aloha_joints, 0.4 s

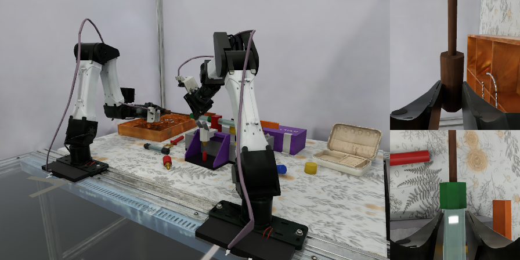R joints 41 126 102 -17 -19 -41, 420 114 126, 33 73 -60, 93 -13 35, 21. L joints 14 109 31 68 48 90, 440 311 119, 82 -57 -12, -14 0 -99, 20. Camera -482 -471 350, 81 53 -26, 55 -84 -1
[0.237, 1.894, 0.549, 1.192, 0.846, 1.579, 0.22, 0.721, 2.198, 1.788, -0.297, -0.340, -0.719, 0.23]

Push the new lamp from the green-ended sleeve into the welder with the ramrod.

[0.372, 1.941, 0.635, 1.153, 0.962, 1.628, 0.00, 0.733, 2.230, 1.840, -0.326, -0.312, -0.700, 0.00]
